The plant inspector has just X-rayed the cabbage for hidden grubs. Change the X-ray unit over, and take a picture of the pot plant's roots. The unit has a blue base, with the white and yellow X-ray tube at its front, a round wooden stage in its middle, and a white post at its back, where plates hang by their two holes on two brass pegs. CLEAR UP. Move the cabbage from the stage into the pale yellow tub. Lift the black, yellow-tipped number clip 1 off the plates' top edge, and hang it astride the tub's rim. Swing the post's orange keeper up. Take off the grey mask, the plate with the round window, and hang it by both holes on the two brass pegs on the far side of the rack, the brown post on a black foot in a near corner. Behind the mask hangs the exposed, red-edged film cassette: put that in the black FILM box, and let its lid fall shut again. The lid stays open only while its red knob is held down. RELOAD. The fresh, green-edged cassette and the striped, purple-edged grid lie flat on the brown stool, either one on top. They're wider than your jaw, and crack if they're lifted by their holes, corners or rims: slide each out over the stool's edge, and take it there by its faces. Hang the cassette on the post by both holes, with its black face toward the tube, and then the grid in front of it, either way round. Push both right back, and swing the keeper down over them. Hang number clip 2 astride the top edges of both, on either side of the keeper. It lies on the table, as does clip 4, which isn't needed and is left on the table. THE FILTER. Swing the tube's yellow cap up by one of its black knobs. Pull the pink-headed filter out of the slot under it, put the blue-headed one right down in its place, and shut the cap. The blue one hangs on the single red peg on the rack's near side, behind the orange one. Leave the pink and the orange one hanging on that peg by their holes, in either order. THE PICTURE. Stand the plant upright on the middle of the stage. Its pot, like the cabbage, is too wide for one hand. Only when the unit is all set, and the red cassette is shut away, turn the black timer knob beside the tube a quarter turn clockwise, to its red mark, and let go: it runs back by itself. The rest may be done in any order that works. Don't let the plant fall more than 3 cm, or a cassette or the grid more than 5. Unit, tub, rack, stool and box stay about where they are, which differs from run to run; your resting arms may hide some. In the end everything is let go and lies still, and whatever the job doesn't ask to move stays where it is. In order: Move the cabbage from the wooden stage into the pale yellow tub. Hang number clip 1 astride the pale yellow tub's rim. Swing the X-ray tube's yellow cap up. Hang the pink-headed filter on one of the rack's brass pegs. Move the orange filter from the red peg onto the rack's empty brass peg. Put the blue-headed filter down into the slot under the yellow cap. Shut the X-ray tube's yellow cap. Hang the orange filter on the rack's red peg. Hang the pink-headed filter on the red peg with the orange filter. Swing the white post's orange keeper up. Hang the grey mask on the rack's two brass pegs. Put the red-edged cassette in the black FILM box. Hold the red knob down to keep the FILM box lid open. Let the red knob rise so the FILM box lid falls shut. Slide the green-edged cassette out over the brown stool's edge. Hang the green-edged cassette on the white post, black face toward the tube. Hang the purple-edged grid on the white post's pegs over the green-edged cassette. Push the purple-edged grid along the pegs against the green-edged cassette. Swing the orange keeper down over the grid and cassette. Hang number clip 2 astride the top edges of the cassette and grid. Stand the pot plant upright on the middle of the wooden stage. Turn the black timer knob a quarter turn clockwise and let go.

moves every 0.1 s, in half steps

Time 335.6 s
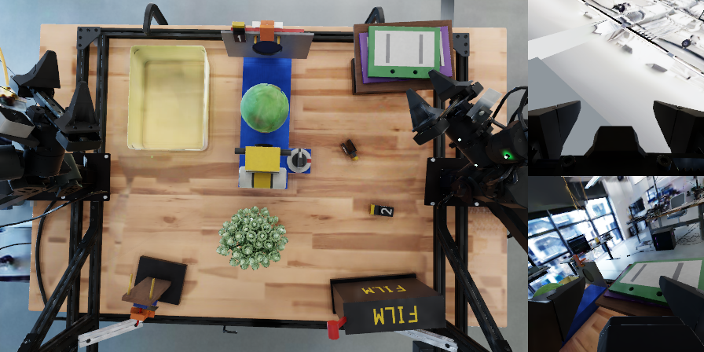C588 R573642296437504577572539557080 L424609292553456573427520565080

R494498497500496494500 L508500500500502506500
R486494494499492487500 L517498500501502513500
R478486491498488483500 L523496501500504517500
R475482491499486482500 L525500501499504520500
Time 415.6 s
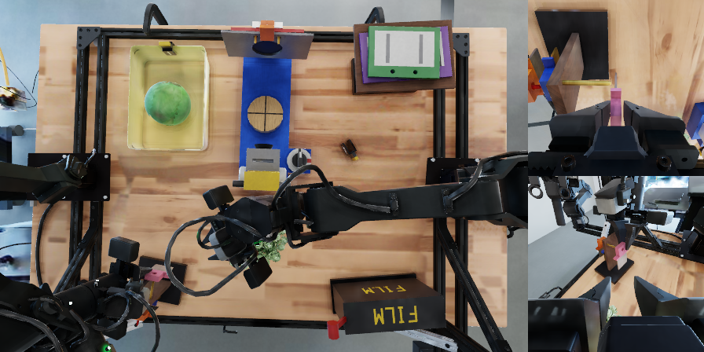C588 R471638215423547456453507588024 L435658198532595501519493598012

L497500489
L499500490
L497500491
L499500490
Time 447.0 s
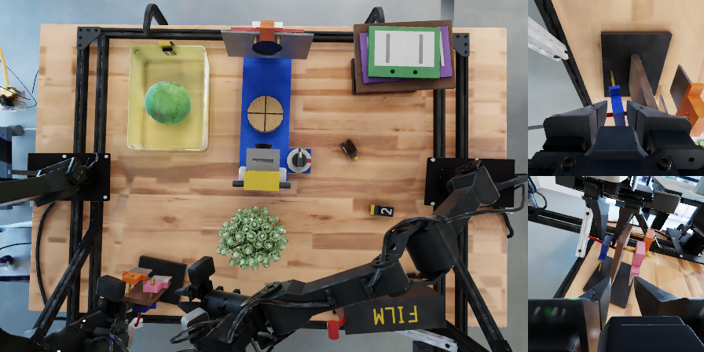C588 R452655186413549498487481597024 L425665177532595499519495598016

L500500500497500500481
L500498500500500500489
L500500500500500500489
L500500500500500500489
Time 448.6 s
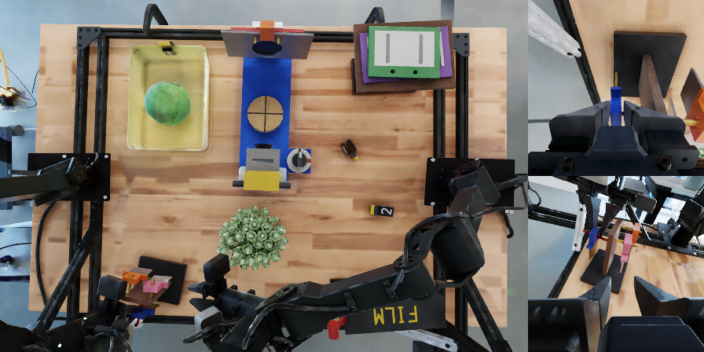C588 R460652190414551503492480598024 L425664175530595490519504598012

R525490515501504499500 L497498489497500500490
R525492515500506497500 L497498489
R524492513 L497498489497500500490
R522490515499504499500 L499498487
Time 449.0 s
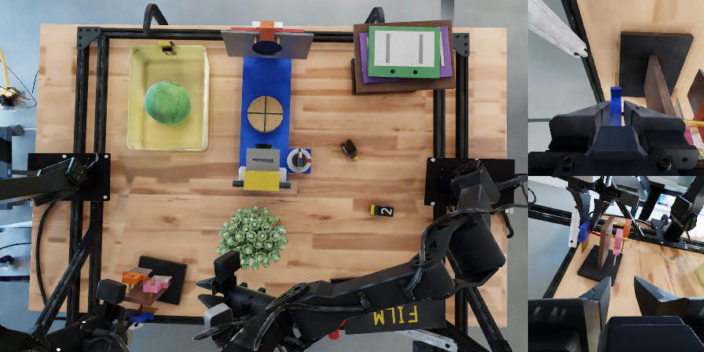C588 R465650193415552506495480598024 L424664173530595489519506598012

R522492518499504499500 L499498487
R522490520499504499500 L498498486
R521490519499504499500 L498498486
R521490519 L496498484
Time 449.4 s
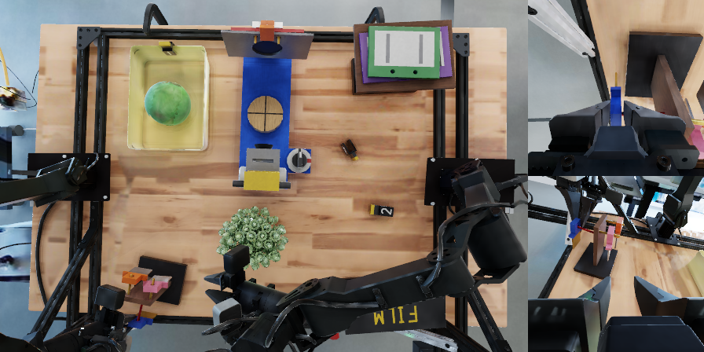C588 R469648196416553508497481598024 L424664170530595488519506598012

R522492518499504499500 L498498486
R524492519499504496500 L498498486
R519490515 L500498489
R518490516499502499500 L500498489
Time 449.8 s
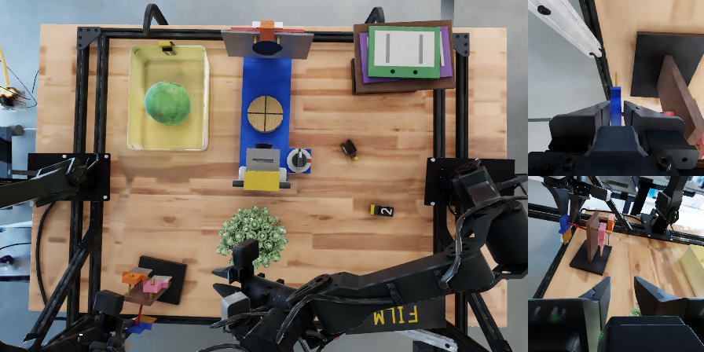C588 R473646200417555510499481598024 L423664167530595488519506598012

R518492519497504500500 L499496490
R519492520 L497496489499500501490
R519492520499502499500 L498496486
R518492522497504497500 L499496487
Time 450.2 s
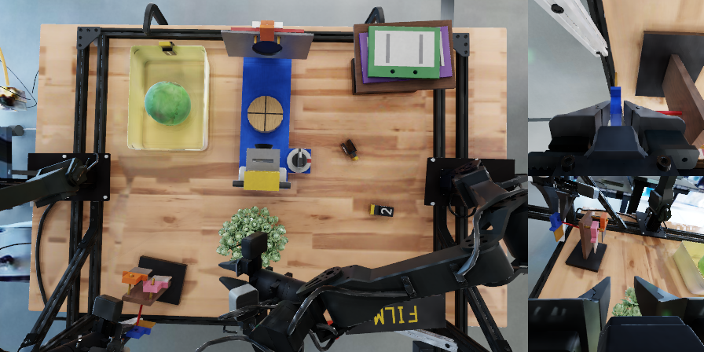C588 R477644204417555511502483598024 L423663165530595488519507598012

R519490520 L498496486
R521492522 L496496487497500500490
R517494517499502499500 L497496489
R518494519496502498500 L500490497496500498490
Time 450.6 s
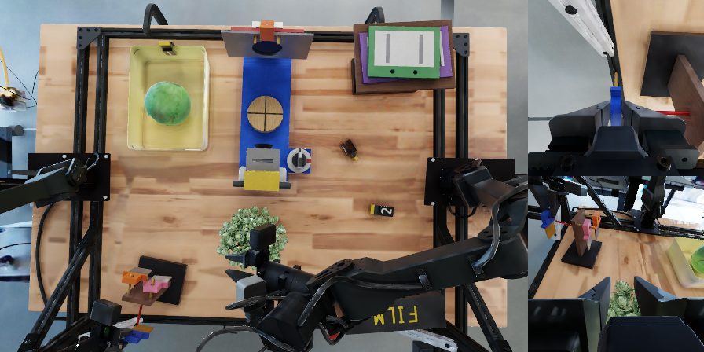C588 R481642208418556512503484599024 L422662163530595487519508598012

R518492522 L500486500493502498490
R519494523496502498500 L500484503492502500490
R518494522 L498482504492502500490
R518494522496504498500 L500484506492500500490
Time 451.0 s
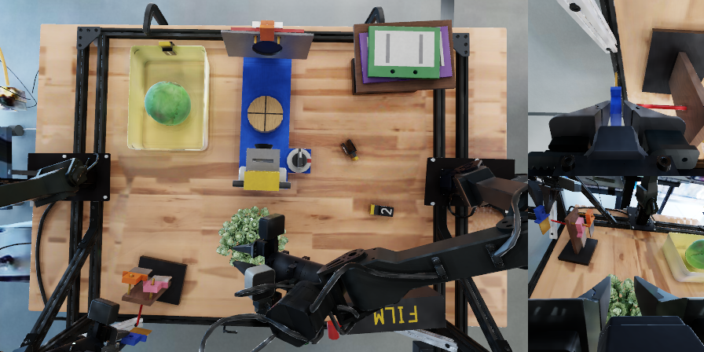C588 R484641213419557512505486599024 L422659163530594482520513597012

R519496523 L500486506492500500490
R519494520496502498500 L498484504492502500490
R517496517 L498486504493502498490
R515494519496502498500 L500484506493500498490
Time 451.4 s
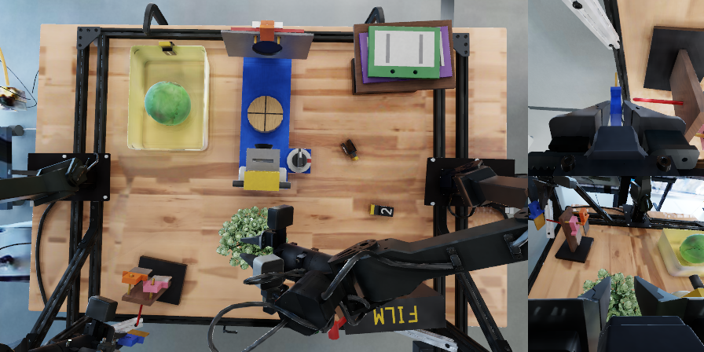C588 R488640217419558512506489599024 L422656164530592476520518596012

R516494523 L500484508492500500490
R519498523496502498500 L501480510490502498490
R519498523 L501482510489502500490
R518496522496502498500 L501480510489502500490
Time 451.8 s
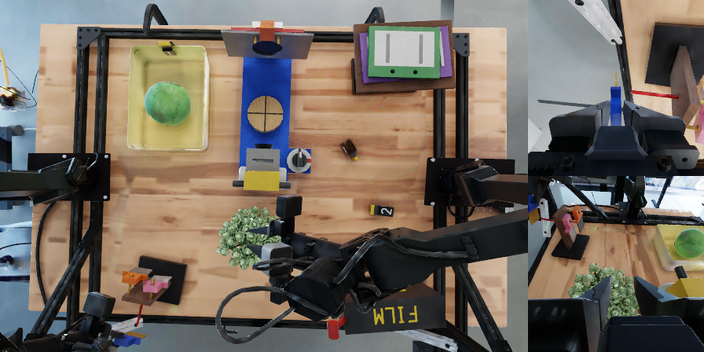C588 R491639221420559512508491599024 L422653166531590470521525595012

R518494522494502497500 L501480510490502498490
R519496523 L501480510490500498490
R516498520496502498500 L500482508492500500490
R516500520 L501484510492502500490
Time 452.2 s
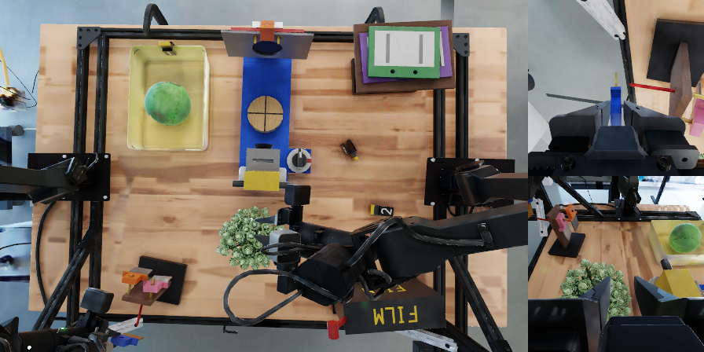C588 R495638226421560512510494599024 L422649168531588464521531593012

R516500520496502498500 L504482513490502498490
R518498522494500497500 L505480514489502500490
R519500523494500497500 L505478514489502500490
R519500523496502498500 L504480516489502500490
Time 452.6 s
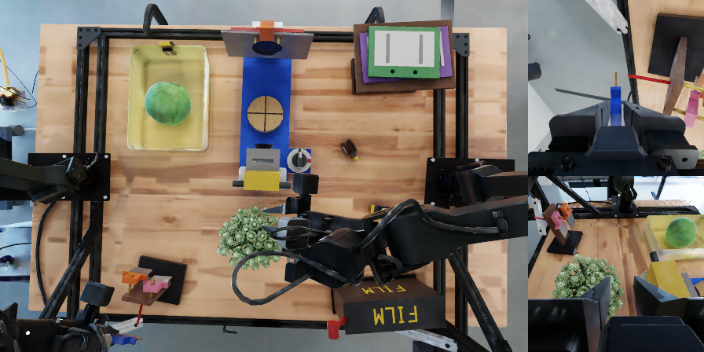C588 R498638230422562510510497599024 L423645170531585457523537590012

R518500525496502498500 L504480516490502498490
R518498522493502498500 L505480514492500500490
R518500519493502498500 L504482513492500500490
R518502519 L505482514492502500490
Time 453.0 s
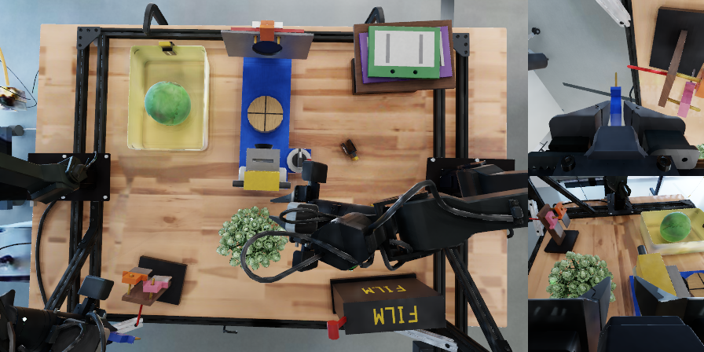C588 R502637235423563509512500599024 L425641173531582452523543588012

R518502522496500498500 L508480517492502500490
R516502523494500497500 L511478517492502500490
R516502523494500497500 L509478519492502500490
R518502525494500497500 L509478519492502500490
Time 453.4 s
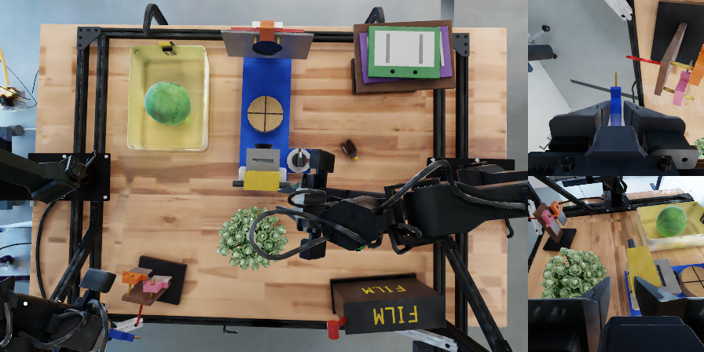C588 R505637239424564507513504599024 L427637176531579447524548585012

R519504523493500498500 L508480520492502500490
R518502522494500500500 L509480519492502500490
R515504519496500498500 L508482517493500498490
R514504520494500497500 L509482516494500500490
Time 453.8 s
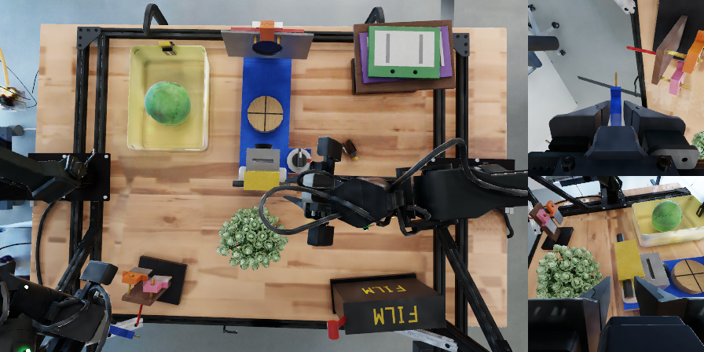C588 R509638244425565505514508599024 L428633180531576443524552582012

R515504522493500498500 L511482517
R515506524494500497500 L514480520494500500490
R515508524494500497500 L512480519494502500490
R515506524493500498500 L514480520494500500490
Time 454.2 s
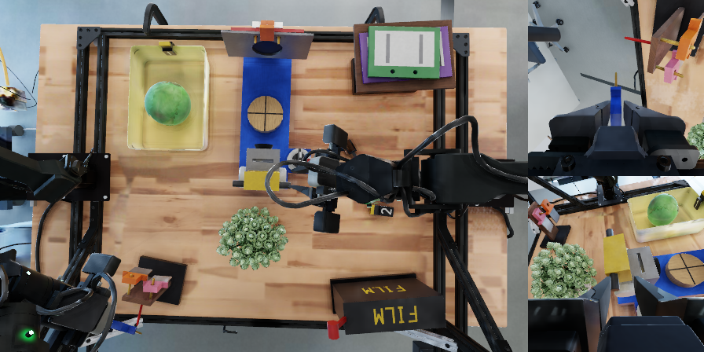C588 R511639249426567503514512598024 L431629184530574440524555580012

R515506524493500498500 L512480519
R515506524494498497500 L512480519494500500490
R514504520494498497500 L512482516
R511508520 L514482517
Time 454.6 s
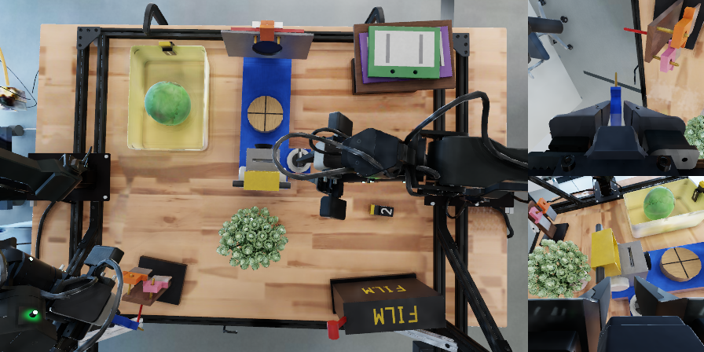C588 R514640253427568500514516598024 L434626187530573438524557579012

R505508520496500498500 L514482517497500500490
R505510523494498497500 L515482519
R505508523494498497500 L515484519497500503490
R505510523 L515482519
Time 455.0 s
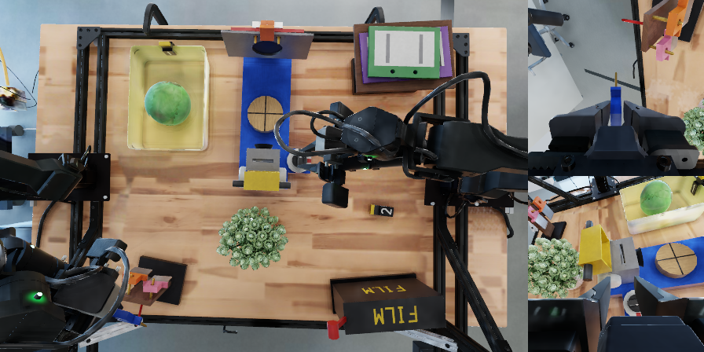C588 R515642258428569497514519597024 L437622191530572437523559578012

R504508521496498498500 L515482519496500501490
R505512523494498497500 L515482519
R505510520 L514486517497498500490
R502508514496500498500 L514486517
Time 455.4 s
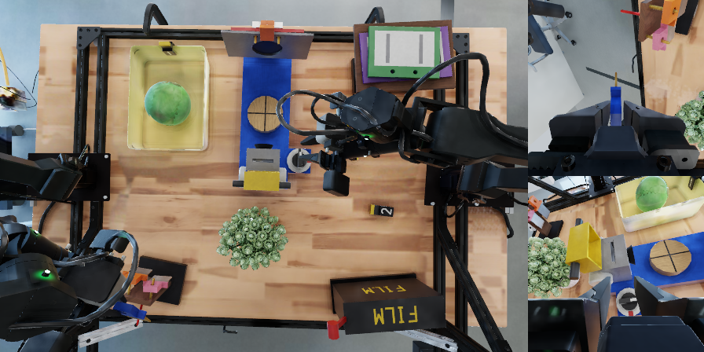C588 R516643262429570495514521597024 L440619195530571436522561577012

R501506510 L515484519497498503490
R500506511 L518482519
R500506511499498499500 L518484519496498501490
R500508511 L516484520
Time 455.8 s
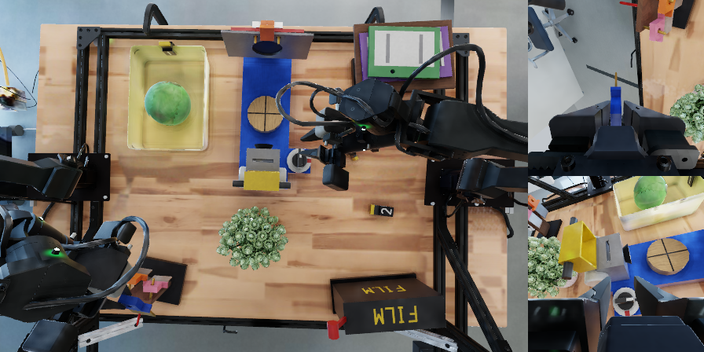C588 R517645264429571494514523596024 L443616198530570435519563576012

R498506510 L516484520497498503490
R498506510499498499500 L516482520
R500506508 L514488517499498501490
R500506508 L514488517497496500490
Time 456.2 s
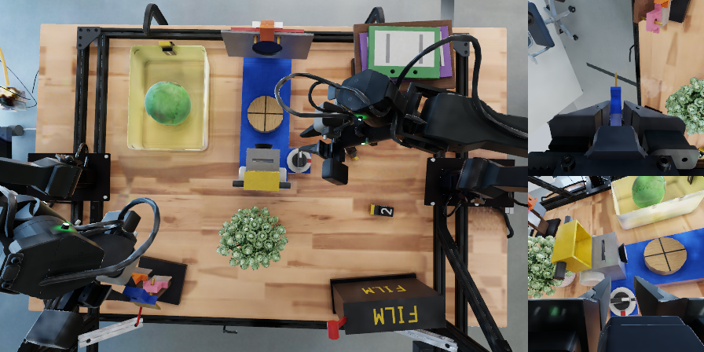C588 R516646266430571492513523596024 L446613202530569434517564575012

R500506506 L517488517
R500504506499500499500 L518486522496498501490
R500504506 L516486520496498501490
R498502507 L516488520497496503490
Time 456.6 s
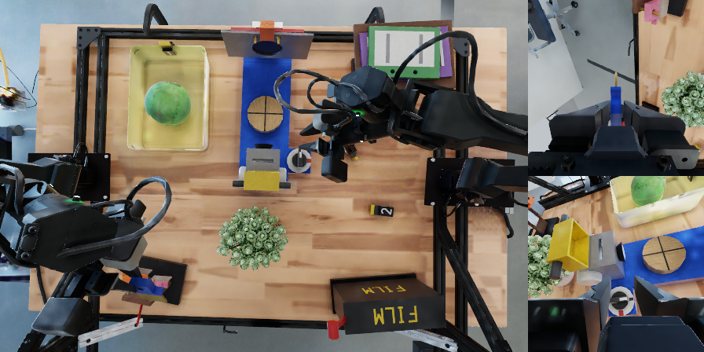C588 R516647268431572492513524596024 L450611206530568433515566574012

R498504507 L516486520
R500504506 L518486522499496501490
R498504504499500499500 L515488519
R500504503 L515490519496496501490
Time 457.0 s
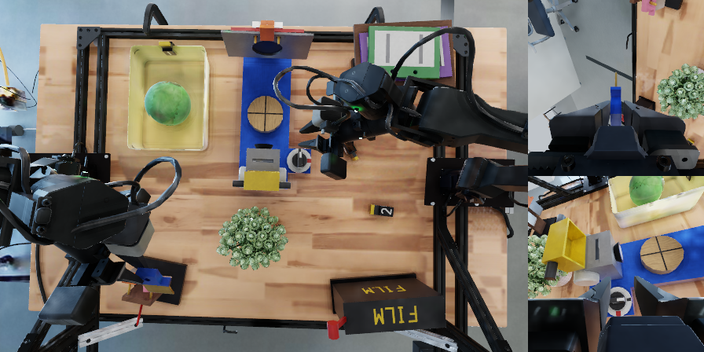C588 R516647269431572492514524596024 L453609210531567433512567573012

L516492520
L518492525499496501490
L516490523499496501490
L518490522
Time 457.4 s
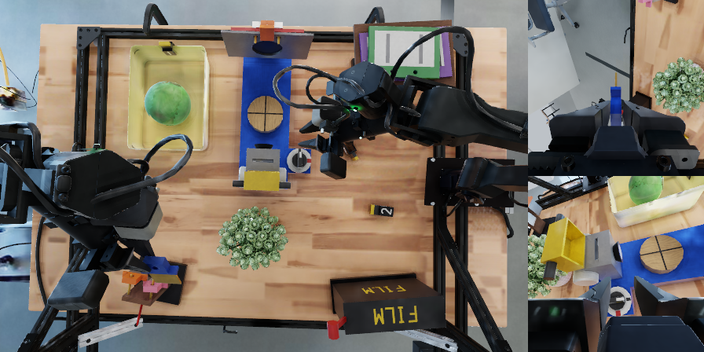C588 R516648269431572492514524596024 L456607215532567433509568572012

L518492522497496500490
L518492522497496500490
L515494522
L515494522497496500490
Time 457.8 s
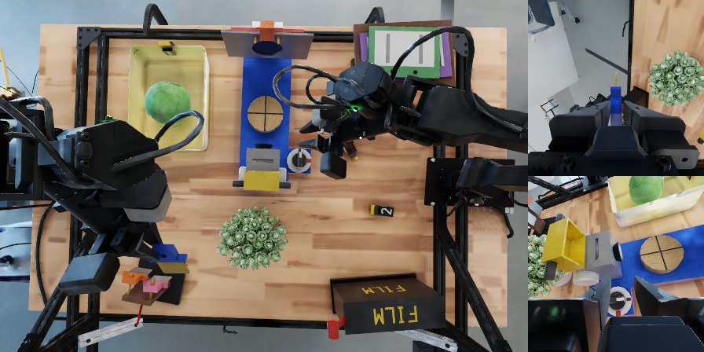C588 R516648269431572492514524596024 L460606219534566433507569572012

L515496522
L516496523499496501490
L516496526499496501490
L518496525497496500490
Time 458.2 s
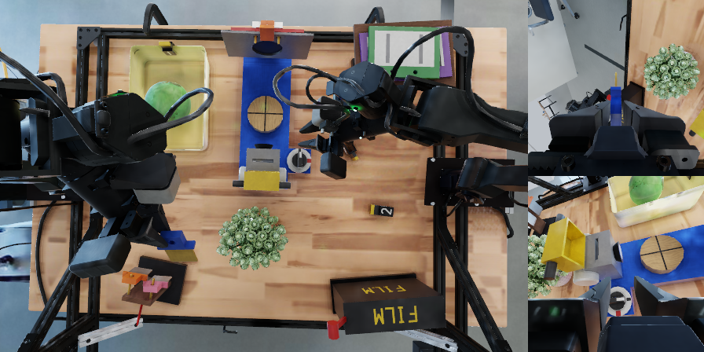C588 R516648269431572492514524596024 L463605224535565433504571571012

L516496526497496500490
L516496526
L515494522500496500490
L515498522
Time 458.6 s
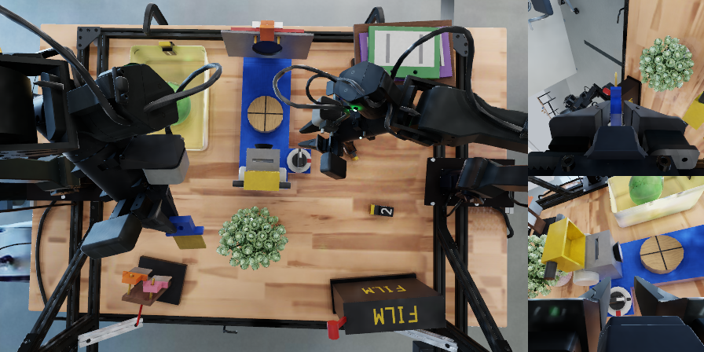C588 R516647269431572492514524596024 L466605229536565433503571570012

L514502523500496500490
L513504526
L516504526500496500490
L516502526
